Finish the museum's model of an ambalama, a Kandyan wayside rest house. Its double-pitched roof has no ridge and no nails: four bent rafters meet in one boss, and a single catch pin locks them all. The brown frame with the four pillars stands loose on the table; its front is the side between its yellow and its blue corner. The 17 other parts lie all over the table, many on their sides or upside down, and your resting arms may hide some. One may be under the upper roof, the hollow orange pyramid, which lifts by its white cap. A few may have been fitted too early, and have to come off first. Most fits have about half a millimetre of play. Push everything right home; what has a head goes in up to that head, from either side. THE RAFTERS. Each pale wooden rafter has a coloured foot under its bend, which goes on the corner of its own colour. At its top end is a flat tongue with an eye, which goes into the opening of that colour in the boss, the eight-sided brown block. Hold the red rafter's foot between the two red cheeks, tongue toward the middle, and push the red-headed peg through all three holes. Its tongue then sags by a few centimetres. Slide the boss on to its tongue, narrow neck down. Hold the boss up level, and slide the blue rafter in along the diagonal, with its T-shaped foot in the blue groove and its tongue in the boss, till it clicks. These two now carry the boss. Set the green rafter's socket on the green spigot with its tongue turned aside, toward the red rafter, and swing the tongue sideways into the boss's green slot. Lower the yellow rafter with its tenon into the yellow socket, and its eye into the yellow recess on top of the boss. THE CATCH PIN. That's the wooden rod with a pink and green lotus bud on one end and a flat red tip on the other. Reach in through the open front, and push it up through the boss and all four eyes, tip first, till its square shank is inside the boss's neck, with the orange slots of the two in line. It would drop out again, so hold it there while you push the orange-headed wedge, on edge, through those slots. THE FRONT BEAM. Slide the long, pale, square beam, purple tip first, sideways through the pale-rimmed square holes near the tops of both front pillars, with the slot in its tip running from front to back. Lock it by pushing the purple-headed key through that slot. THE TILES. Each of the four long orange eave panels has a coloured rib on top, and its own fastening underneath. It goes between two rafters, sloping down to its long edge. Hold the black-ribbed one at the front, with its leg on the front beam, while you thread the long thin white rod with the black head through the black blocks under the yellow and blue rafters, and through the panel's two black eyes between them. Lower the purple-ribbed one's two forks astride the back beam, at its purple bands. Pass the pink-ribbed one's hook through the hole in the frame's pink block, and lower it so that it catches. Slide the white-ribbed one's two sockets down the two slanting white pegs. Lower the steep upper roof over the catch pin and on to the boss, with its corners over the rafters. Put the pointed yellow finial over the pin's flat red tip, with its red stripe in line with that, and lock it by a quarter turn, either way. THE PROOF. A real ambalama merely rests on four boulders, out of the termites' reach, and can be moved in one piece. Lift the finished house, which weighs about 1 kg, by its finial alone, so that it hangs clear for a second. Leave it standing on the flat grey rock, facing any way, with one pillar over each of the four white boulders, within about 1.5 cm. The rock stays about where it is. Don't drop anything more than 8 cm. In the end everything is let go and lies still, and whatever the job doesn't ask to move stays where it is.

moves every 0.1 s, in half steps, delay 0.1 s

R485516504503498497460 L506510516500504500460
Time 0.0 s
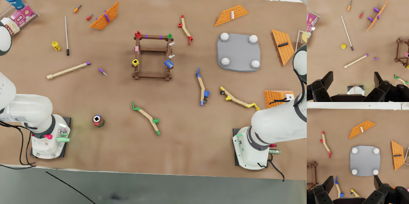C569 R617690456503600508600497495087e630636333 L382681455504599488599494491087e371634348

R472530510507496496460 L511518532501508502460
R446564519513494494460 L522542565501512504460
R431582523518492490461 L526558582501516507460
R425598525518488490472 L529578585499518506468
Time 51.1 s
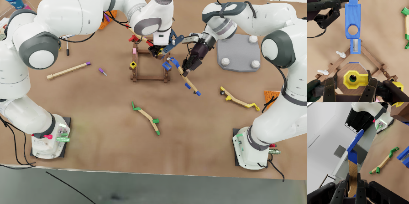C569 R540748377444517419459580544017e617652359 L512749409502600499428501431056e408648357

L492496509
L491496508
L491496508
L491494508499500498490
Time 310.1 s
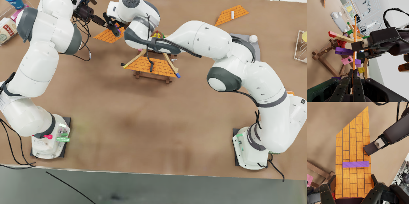C569 R464748448482592536449460576075e574681353 L449745444587522457498413451009e410669378

R504502502
R504502502
hold
hold
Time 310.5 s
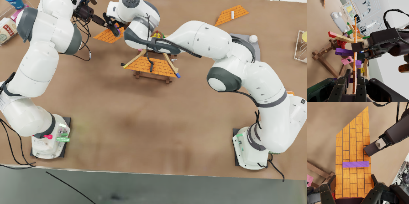C569 R464748448482592535449460576075e574681353 L449745444587522457498413451018e410669379

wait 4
L481496508
L461490519
L439484530
L433482532
L443486529
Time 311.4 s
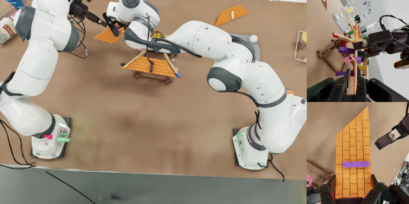C569 R464748448482592536449460576075e574680353 L440743449588522458499413451018e407670382

L457488523
L480494511
L495498504
L504500499
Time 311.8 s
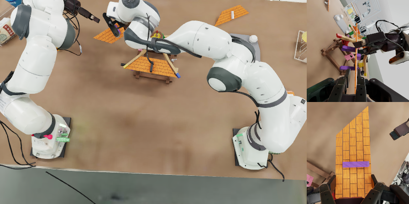C569 R464748448482592536449460576075e574680353 L432741453588522457498413451018e402672386

hold
hold
hold
R504482502
R508464504497502500490
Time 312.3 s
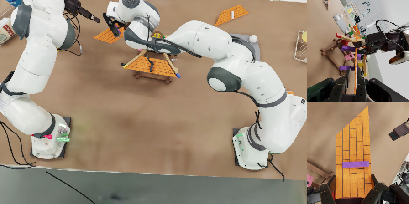C569 R464748448482592536449460576075e574680353 L433741452587522457498413451018e402672386

R524434507491506502490
R535418508487508503490
R558428514480514504490
R571452514474520503490
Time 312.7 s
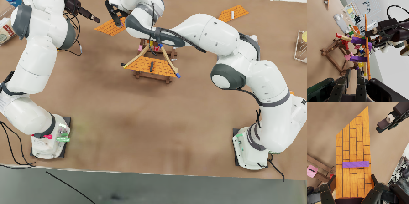C569 R468736450482593533453463580075e576677354 L433741452587522457498413451018e402672386

R580480515470524504490
R583492510465526505490
R587496501464526506490
R585498500464528506490
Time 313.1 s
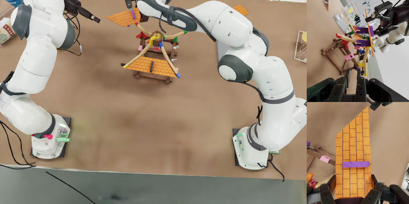C569 R486729453484597515470481593075e583673358 L433741452587522457498413451018e402672386

R582500490462530508490
R577500486462530508490
R574502483462530508490
R569506480462530508490
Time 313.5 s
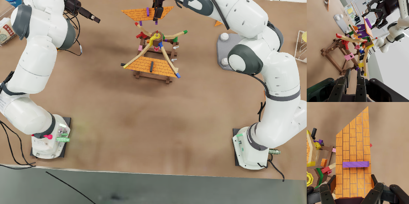C569 R506729452479597490496510599075e594669363 L433741452587522457498413451018e402672386

R555528478465526508490
R548544479469524507490
R530564483478518505490
R520572489485512504490
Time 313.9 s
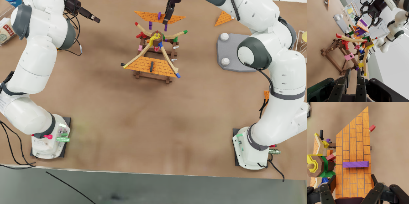C569 R519736448471591472515533593075e601666366 L433741452587522457498413451018e402672386

R504566492493504504490
R499556498
R496534501
R497520500
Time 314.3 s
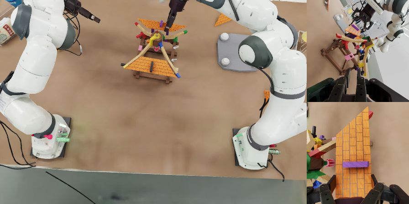C569 R521749447469590468518538591075e603666367 L433741452587522457498413451018e402672386

R497506500
hold
hold
hold
hold
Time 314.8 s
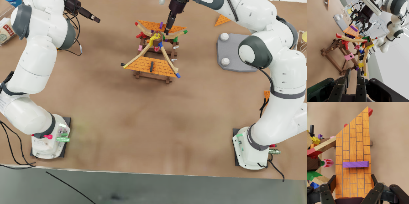C569 R521751447469590469518538591075e603666367 L433741452587522457498413451018e402672386

hold
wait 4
R498504504
R498506507
R497506505
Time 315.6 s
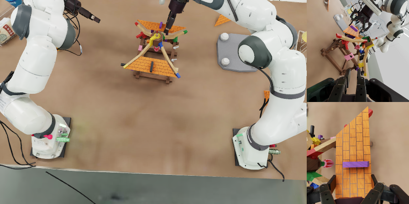C569 R520751447468589468517538591075e603667367 L433741452587522457498413451018e402672386

hold
hold
hold
hold
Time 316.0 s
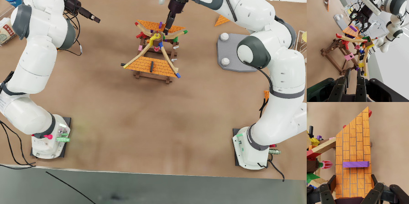C569 R520752448468589468517538591075e602668368 L433741452587522457498413451018e402672386

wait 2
R502498499
R503498497
R503504497
R502512499
R500514500
R500514503
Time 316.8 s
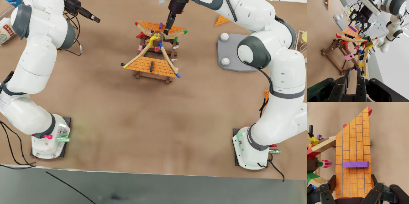C569 R520753447469589468517538591075e602668368 L433741452587522457498413451018e402672386

R500514500
R500514500
R500516500
R499516498
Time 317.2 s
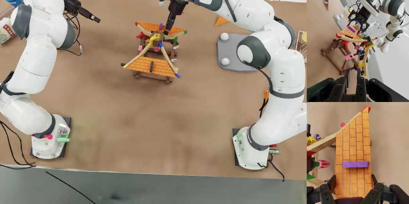C569 R521755448468590468518538591075e602668368 L433741452587522457498413451018e402672386

R499514498
R499512498
R499514498
R499514498
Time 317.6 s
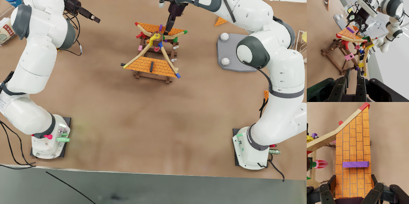C569 R521757448469590468517538591075e602669368 L433741452587522457498413451018e402672386

R499510498
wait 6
R500500500
hold
hold
hold
R500500500500500500514
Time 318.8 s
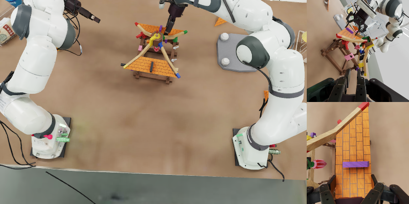C569 R521759448468590468517538591075e602669369 L433741452587522457498413451018e402672386

R500500500500500500510
R500500500500500500510
hold
hold
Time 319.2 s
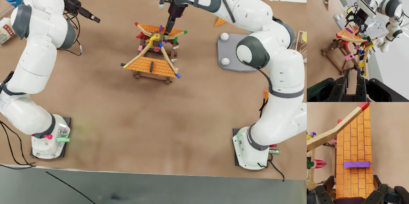C569 R521759448469589468517538591085e602669369 L433741452587522457498413451018e402672386

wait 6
R505490503
R508480506
R512466511
R513464513
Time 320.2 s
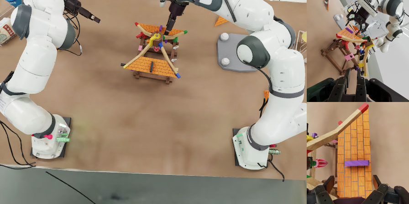C569 R522756449468589468517538591085e603669369 L433741452587522457498413451018e402672386

R516460513
R518458516
R517456514
R517460514
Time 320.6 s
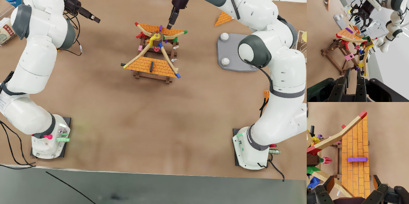C569 R525747452468589468517538591085e604668369 L433741452587522457498413451018e402672386

R509480508
R503498503
R498508501
R500504503
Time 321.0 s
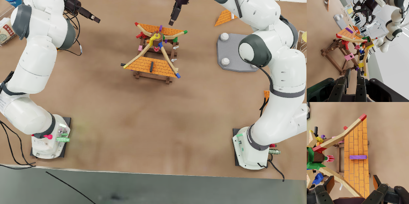C569 R526743453468589468517539591085e605668369 L433741452587522457498413451018e402672386

hold
hold
hold
hold
hold
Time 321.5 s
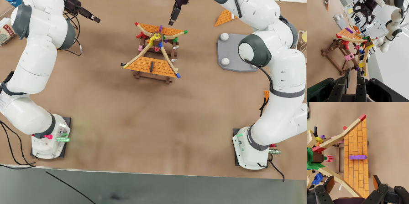C569 R526743453468589468517538591085e604669370 L433741452587522457498413451018e402672386

hold
R515498493499506498464 L509502498494500505509
R533492486496514498464 L516502494486500511509
R571480470493528498467 L538500490473502524506
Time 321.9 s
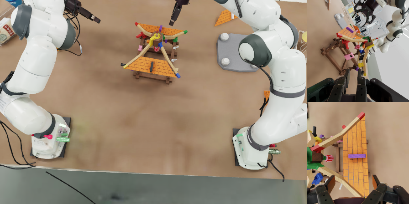C569 R528743453468590468521539590077e606666368 L434741452587523456500411454023e403672385

R595474458489538496478 L548498486464502532500
R613476449489544496488 L555494486461502535500
R610482448489546496500 L551494484460500533500
R615488447489546496500 L547490485460502533500
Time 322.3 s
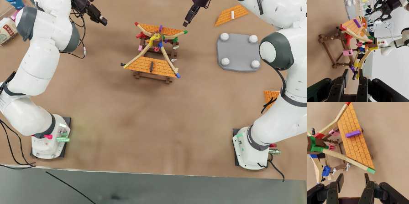C569 R549737445463588471547544576049e616650355 L444740449580529448521404480026e407672383

R615490447488546495500 L549486483460502533500
R613492449488546495500 L551482484460502533500
R610496448488546495500 L550478482460502533500
R613498449488546495500 L550474482460502533500
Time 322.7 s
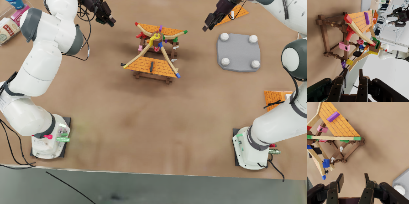C569 R574735435458588476572548550049e625638339 L455737444572531438545411508026e410673381

R614500450489546493500 L549472483458502534500
R614504450489546493500 L547466482460502533500
R614508450489546493500 L547464482459504531500
R614512450488546495500 L544460482459502531500
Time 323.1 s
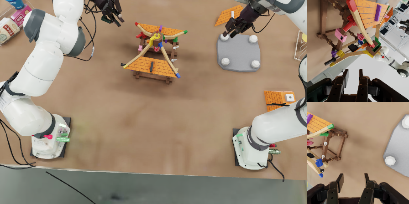C569 R599735425455588483587547517049e632633323 L465730440564528428566432532026e412676382

R614512450489546493500 L544458482459502531500
R614516450489546493500 L543452480460502533500
R613518451489544493500 L543450480460502533500
R613522451488544495500 L540448480459502531500
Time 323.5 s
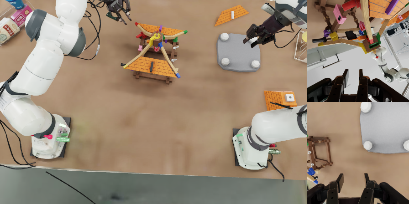C569 R624738415455589491588543481049e636632311 L475721435557520420580463548026e411678384

R612524454486544493500 L538446480459502531500
R611526453488544492500e495500475 L536442478459502531500
R611528453488544492500e493500482 L535440476460502533500
R611534453489544493500 L534436475459502531500
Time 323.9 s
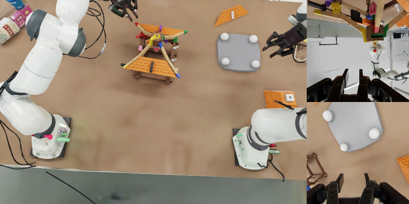C569 R649743405457590497578535448049e637632306 L483709430553508415585499553026e411679385

R610536454489544493500 L531432475459502531500
R609538457486544493500 L528430474457502533500
R609540457486542493500 L527430473459500531500
R611544458488542495500 L522436474463500528500
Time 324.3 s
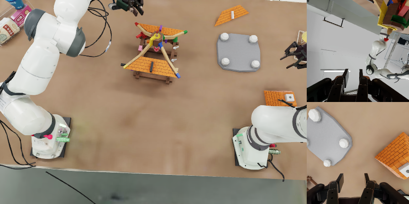C569 R673750395462592503557526422049e639632306 L489695425551495414581536546026e411676382

R609544457489542493500 L521446478469500525500
R609546457488542495500 L511462485478500518500
R608548461486542493500 L508474491485500510500
R609552460486542493500 L505490496491500505500
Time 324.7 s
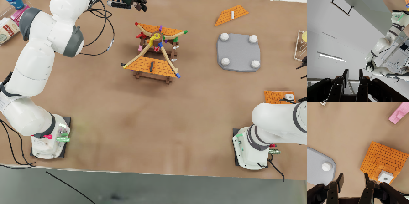C569 R697760385467594506529516406049e644633313 L492684420552487416574557537026e411670378

R608552461489540493500
R603554462491540495500
R603556465489540496500
R588554469489534496500
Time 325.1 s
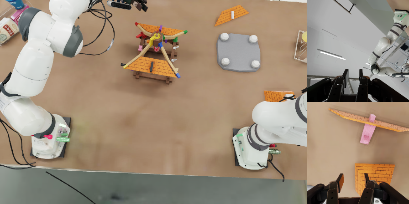C569 R719771376474596507498506400049e652636324 L493684420552486416573559536026e411669378

R576548476492528496500
R551532484496520495500
R535522489497514497500
R513508497499508498500
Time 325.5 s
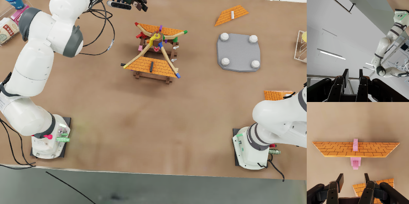C569 R734780371478597505479501402049e660641334 L493684420553485416573559535026e411669378

R506502501
hold
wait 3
R490530500
R483560501
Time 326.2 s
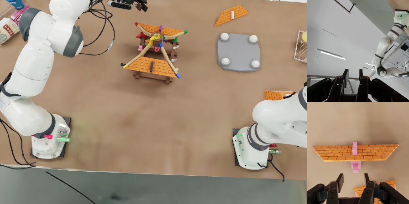C569 R735781371478597505477500403049e662642335 L493684420552485416573559535026e411669378

R486566501501500502500
R491554502
R493544504
R493540501
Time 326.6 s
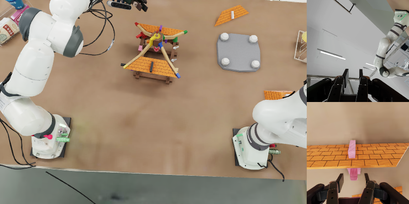C569 R732793371477597506477500403049e665646341 L493684420552485416573559535026e411669378

R494534502
R500510503502500499460
R501500502502500499460
R501498502502500499460
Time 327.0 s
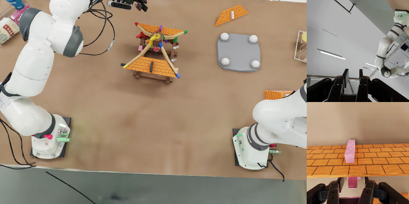C569 R731798371477597506477500403041e667648343 L493684420552485416573559535026e411669378

R500498500502500499463
R500498500500500500470
R499500498500500500470
R500500500500500500470
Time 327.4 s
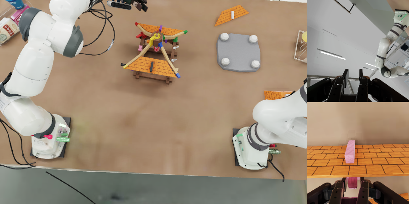C569 R731798371478597506477501403030e666648343 L493684420552485416573559535026e411669378

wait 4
R500490500
R500480500
R499458498
R497446497
R496436498
R495436497
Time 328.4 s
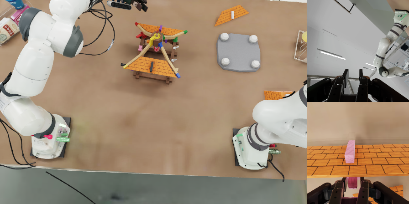C569 R731790371478597507477501403030e663644339 L493684420552485416573559535026e411669378

R496462495
R496488495
R499508496
R500504500
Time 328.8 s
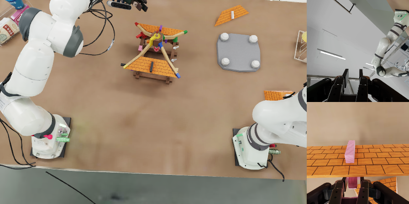C569 R730783371477597506477501403030e660641334 L493684420552485416573559535026e412669378

hold
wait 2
R483484501503494500490 L504498492
R466472502504490502490 L507494484
R429444502507484502490 L514492473
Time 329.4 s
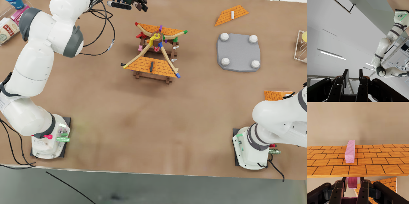C569 R729782372477597507479502402030e658640332 L493683419552485416573559535026e412669377

R408428501510478502490 L519492469
R390420502511476504490 L515498477
R393424500510476502490 L509500485
R395432501510474502490 L502502496
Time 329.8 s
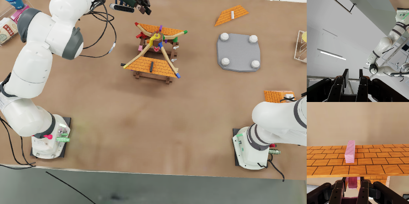C569 R709767373473596510496509401030e646633312 L497682414552485416573559535026e413665373

R390432505510474502490
R390432502510476502490
R392434504510476502490
R389436503511474504490
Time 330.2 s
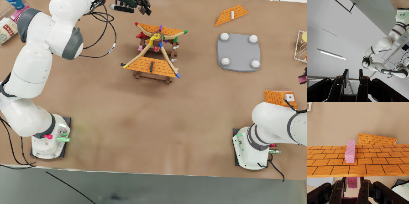C569 R686752374469594512515517403030e633634290 L497682414552485416573559535026e413665373

R390438505511474504490
R389438506511474504490
R386440506511472504490
R384442507511472504490
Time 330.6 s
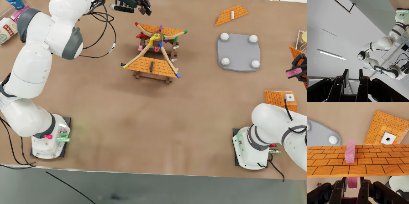C569 R663738376464592513534526410030e625641271 L497682414552485416573559535026e413665373

R384444507511474504490
R383446506511474504490
R383448506511472504490
R381450507511472504490
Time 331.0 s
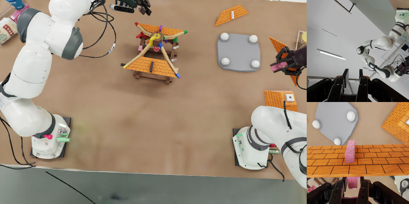C569 R638726377459590513552534422030e625649258 L497682414552485416573559535026e413665373

R383450508511472504490
R381452507512472505490
R381454507512472505490
R380458508512472505490
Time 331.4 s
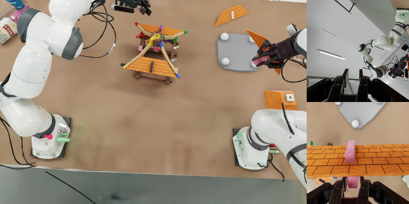C569 R613716379454588511566543438030e631652253 L497682414552485416573559535026e413665373

R378458509513472503490
R377462511511472504490e519478526
R378464512511470504490
R378468515512470505490
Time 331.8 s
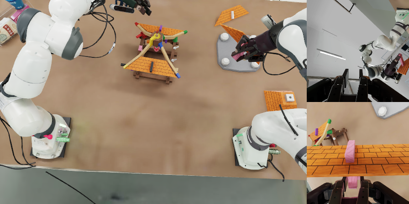C569 R587707380449586508577549459030e637650256 L497682414552485416573559535026e413665373

R375468512512470505490
R374472510512470505490
R375474512513470503490
R374476513513470503490
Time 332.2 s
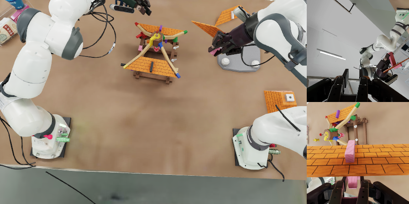C569 R560701381445583504582555482030e639643266 L497682414552485416573559535026e413665373

R372478512512470505490
R374480513512470505490
R374484513512470505490
R371488513512470505490
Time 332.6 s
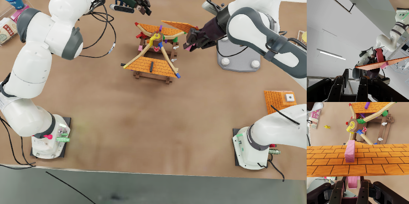C569 R534697383442582499581558507030e635636282 L497682414552485416573559535026e413665373

R372492512512470505490
R391496512511474504490
R405498511510476502490
R435500509506484501490
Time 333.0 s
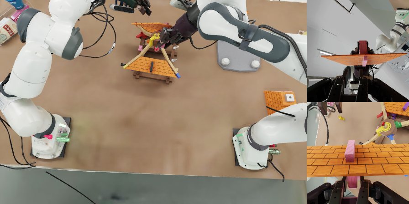C569 R508695384440580493576559529030e627632298 L497682414552485416573559535026e413665373

R454500507504490502490
R481500505
R494500499
hold
